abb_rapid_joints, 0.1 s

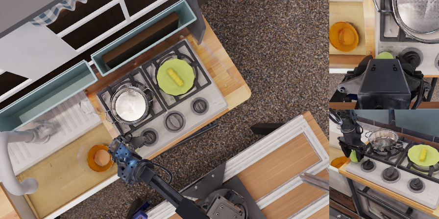R joints 26 10 32 0 47 23, 247 120 26, 0 -2 -100, 4 -100 2, 40. Camera 255 13 874, 4 -2 -100, -51 -86 0
MoveAbsJ [25.6,10.2,32.5,0.4,47.4,22.8], vmax, fine, tool0;
g_MoveTo 40.4;

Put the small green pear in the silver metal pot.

MoveAbsJ [25.6,10.7,32.7,0.6,47.0,22.3], vmax, fine, tool0;
g_MoveTo 39.9;
